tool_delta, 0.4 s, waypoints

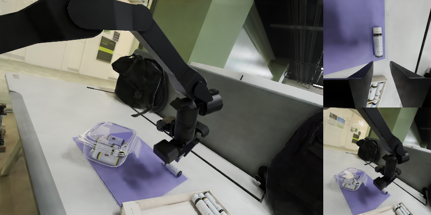R 151 233 446, 29 91 29, 64 -41 65, 30. Camera 318, 8 23 97, 94 -34 0

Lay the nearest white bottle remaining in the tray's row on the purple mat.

R378449476487485529502
